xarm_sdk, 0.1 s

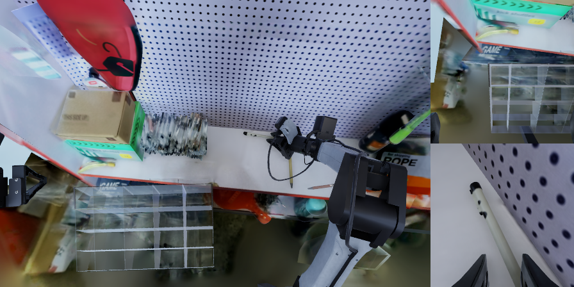R 498 -258 23, 57 62 -53, 78 -62 11, 28. L 266 358 297, 45 -1 -89, 0 -100 1, 98. Camera 108 -30 706, 48 -2 -88, -5 -100 0
right.set_servo_cartesian([497.6, -258.2, 22.9, 168.6, -57.1, 60.9])
right.set_gripper_position(243)
left.set_servo_cartesian([266.0, 358.3, 297.2, 179.1, -26.5, 0.6])
left.set_gripper_position(850)

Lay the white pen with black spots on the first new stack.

right.set_servo_cartesian([506.5, -257.5, 14.9, 167.3, -56.4, 61.4])
right.set_gripper_position(232)
left.set_servo_cartesian([266.0, 358.1, 297.3, 179.1, -26.6, 0.6])
